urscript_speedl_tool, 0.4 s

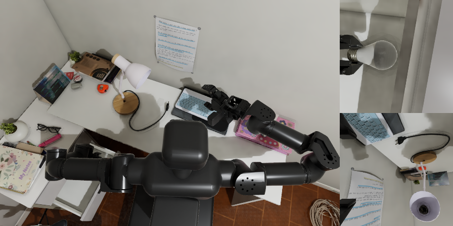R 172 848 559, -69 35 64, -23 -93 28, 101. L -473 1389 335, 0 100 0, -24 0 -97, 24. Camera 1064, 1 88 47, 100 -1 0

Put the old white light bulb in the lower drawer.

speedl(in_tool([0.000, 0.000, 0.000, 0.00, 0.00, 0.00]), a=5) # right
rq_move(5) # right
speedl(in_tool([0.002, 0.000, 0.000, 0.01, 0.02, 0.00]), a=5) # left
rq_move(144) # left
